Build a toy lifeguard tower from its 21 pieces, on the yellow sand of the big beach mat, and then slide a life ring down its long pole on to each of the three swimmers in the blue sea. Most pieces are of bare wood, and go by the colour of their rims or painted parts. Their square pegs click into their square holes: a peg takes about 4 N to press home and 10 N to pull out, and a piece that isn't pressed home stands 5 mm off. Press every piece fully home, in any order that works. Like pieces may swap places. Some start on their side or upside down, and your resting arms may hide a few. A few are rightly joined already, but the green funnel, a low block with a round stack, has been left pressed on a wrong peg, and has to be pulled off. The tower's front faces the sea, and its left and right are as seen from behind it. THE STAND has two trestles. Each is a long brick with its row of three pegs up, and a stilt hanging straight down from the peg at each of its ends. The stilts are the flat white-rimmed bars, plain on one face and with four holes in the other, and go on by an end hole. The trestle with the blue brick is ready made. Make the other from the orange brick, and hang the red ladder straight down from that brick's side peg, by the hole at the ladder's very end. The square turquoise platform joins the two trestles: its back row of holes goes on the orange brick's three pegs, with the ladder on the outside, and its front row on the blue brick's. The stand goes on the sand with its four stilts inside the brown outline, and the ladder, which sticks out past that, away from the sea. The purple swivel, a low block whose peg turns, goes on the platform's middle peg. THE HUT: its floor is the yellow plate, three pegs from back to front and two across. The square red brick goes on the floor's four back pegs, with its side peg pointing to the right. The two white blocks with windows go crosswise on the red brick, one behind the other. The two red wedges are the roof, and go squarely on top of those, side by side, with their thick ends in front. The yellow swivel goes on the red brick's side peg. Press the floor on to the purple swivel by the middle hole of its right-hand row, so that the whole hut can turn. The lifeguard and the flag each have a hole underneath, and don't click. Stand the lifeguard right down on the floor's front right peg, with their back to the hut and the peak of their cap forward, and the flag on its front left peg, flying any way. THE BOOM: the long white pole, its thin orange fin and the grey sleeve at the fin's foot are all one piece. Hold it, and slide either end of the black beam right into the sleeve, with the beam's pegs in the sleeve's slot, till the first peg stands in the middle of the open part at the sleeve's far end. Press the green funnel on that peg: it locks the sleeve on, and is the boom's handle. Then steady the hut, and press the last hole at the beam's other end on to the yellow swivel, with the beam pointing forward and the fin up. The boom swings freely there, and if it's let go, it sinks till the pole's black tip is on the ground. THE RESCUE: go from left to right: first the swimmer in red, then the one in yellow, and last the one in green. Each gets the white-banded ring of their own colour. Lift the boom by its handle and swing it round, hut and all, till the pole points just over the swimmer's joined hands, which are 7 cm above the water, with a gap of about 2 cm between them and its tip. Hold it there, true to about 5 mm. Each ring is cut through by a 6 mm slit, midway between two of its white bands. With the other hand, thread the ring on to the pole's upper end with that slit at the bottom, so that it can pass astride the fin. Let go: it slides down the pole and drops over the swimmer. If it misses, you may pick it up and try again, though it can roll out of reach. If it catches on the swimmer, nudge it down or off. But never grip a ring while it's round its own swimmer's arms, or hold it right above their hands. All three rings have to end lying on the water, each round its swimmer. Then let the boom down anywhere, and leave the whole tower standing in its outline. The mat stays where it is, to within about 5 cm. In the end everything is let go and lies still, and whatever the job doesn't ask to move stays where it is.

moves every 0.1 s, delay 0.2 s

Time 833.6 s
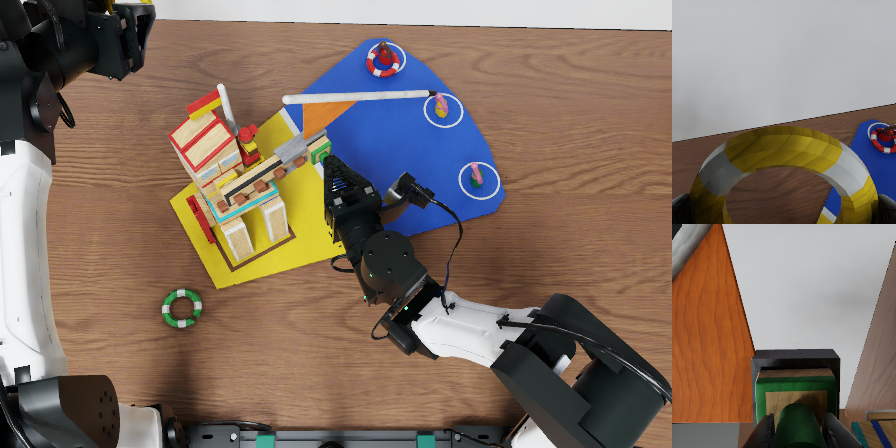C569 R499675342464500593500600500018 L447632365534544583594490467060

L575491429509539507490
L564500445509534504490
L555508461507529502490
L537511479505519501490
L524507489505511500490
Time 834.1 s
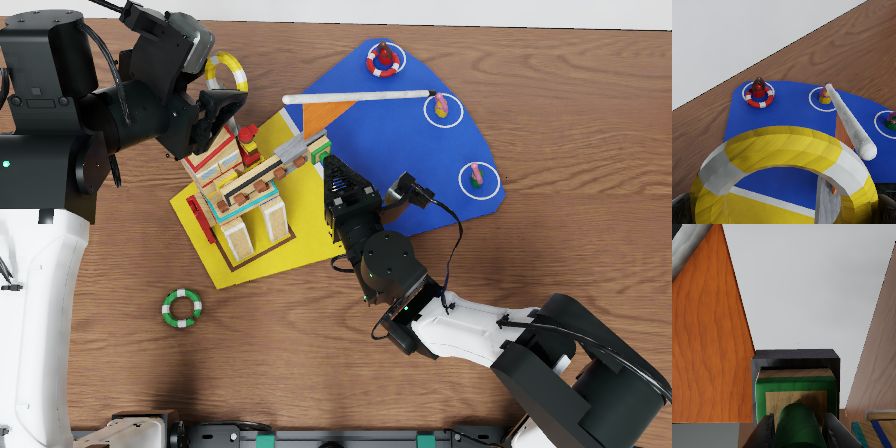C569 R499675342464500593500600500018 L475635342563546563571498430060

L513500492505506499490
L509498491503505499490
L506495491503504499490
L506494491504504499490
L506494491504504499490
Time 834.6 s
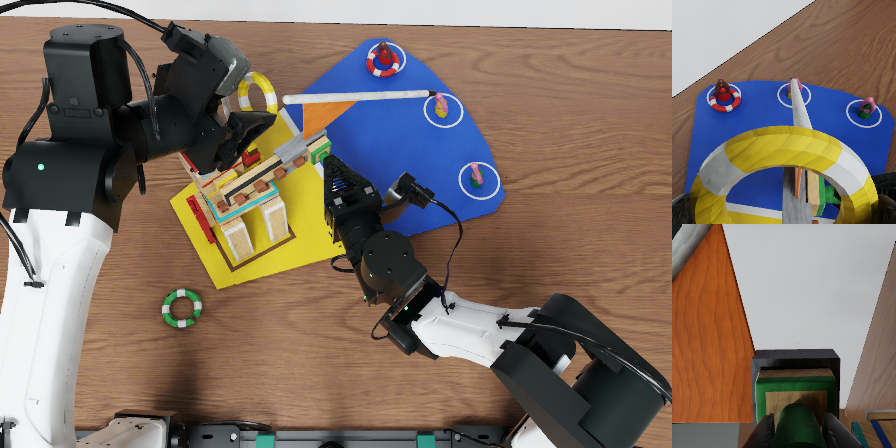C569 R499675342464500593500600500018 L481639341568546557564500423060

L506494491504504499490
L506494490503504499490
L506495490503504499490
L506494490503504499490
L506493491503504498490
L506493491503503498490
L505493491503503499490
L505493490503503499490
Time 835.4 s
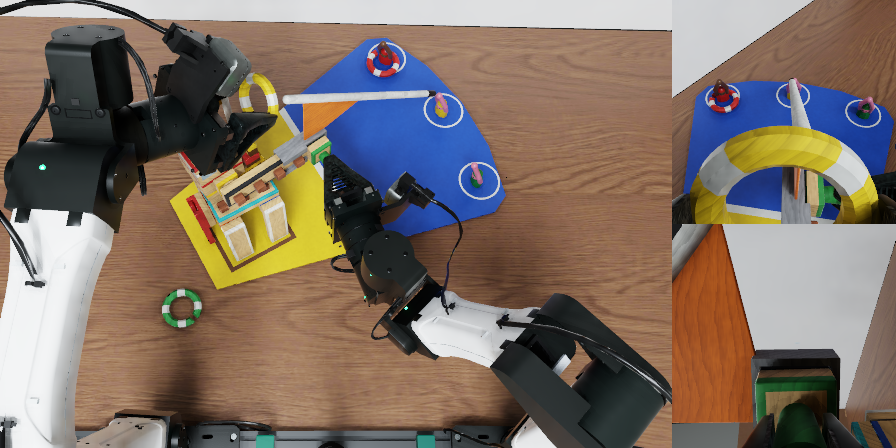C569 R499675342464500593500600500018 L481639341569545557564500423060

L505492490503503499490
L504492490503503499490
L504492490503503499490
L504492490503503499490
L505492490503503499490
L504492490503503499490
L504493492503503499490
L504495493502502499490
L503495493
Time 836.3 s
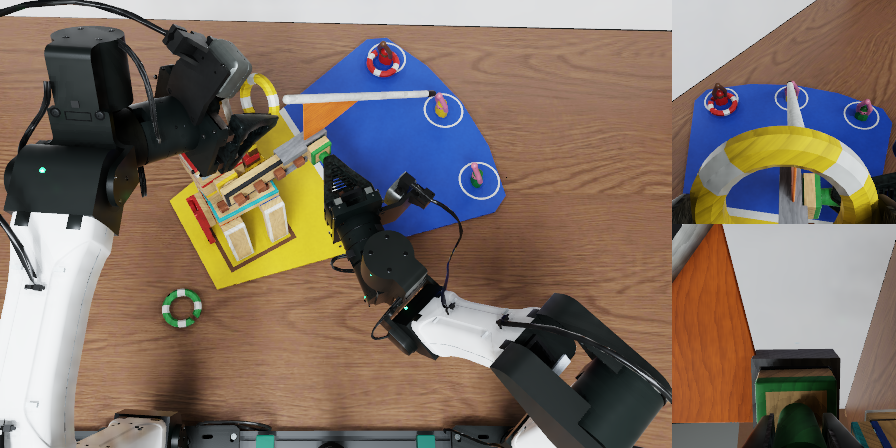C569 R499675342464500593500600500018 L482639340569545557563500422060

L503495494
L503495494
L503494494
L503495494
L503495494
R500498499501501501500 L506498499
R500496499 L510502503501501499490
R500497499 L514506505
R501496499 L514511507499500498490
R501496499 L512516509497499499490
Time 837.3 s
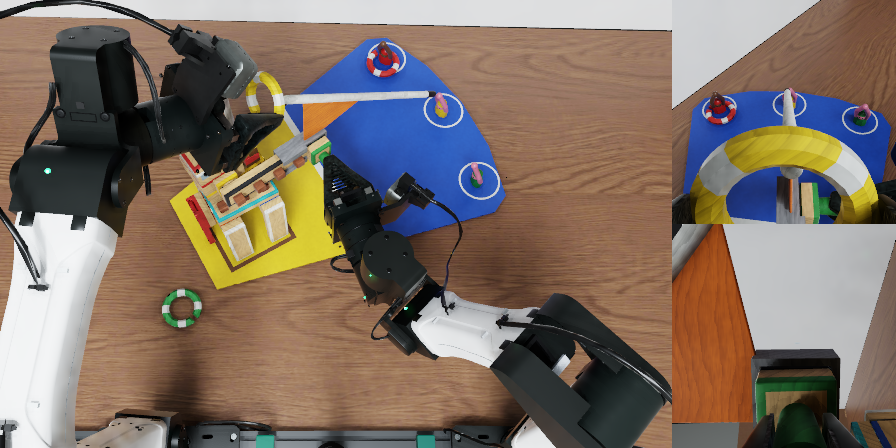C569 R499675342465500594500600500018 L484638340571543556561502421060

R501496499 L510520510496499499490
R500496499 L510521510496498499490
R500497499 L509521510497498500490
R501497499 L508519509497498500490
R501497499 L507518509497498500490
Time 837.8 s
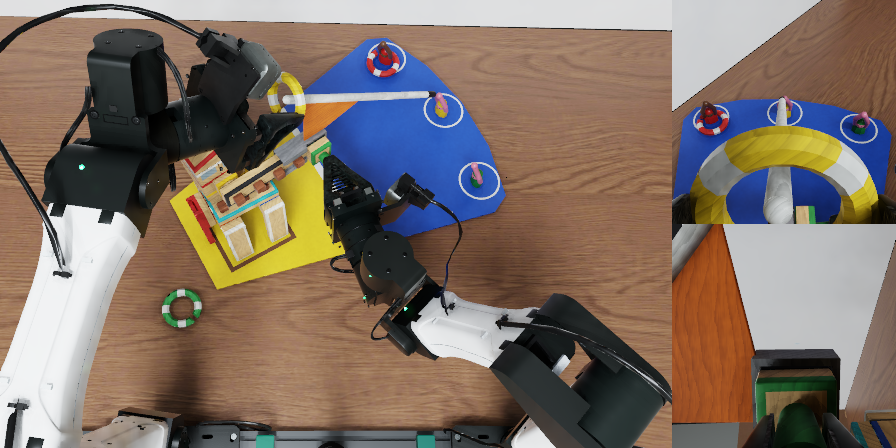C569 R499675342465500594500600500018 L489642343572541556560502420060

R501497499 L504514506497498500490
R500497499 L502510503497498500490
R501497499 L501506502
R501497500 L501505502
R500497500 L501505502
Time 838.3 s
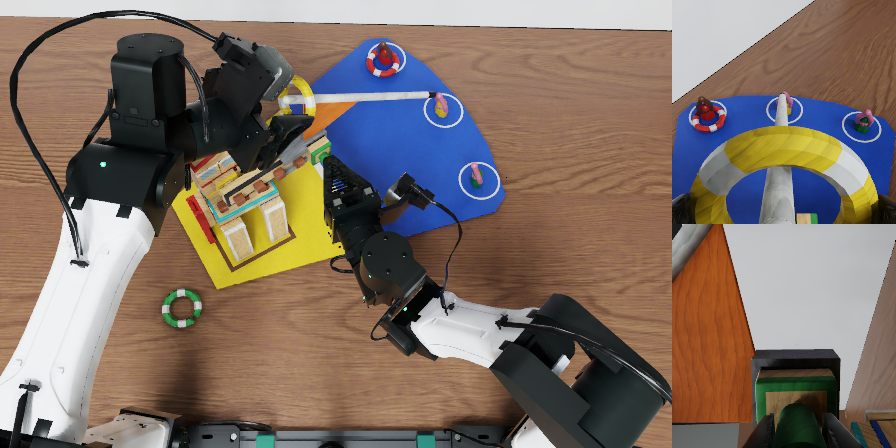C569 R499675342465500594500600500018 L491646345571543556561501421060

R500497499 L501505502
R500497500 L501505502
R501497500 L500505501
R501497500 L500504501
R500497499
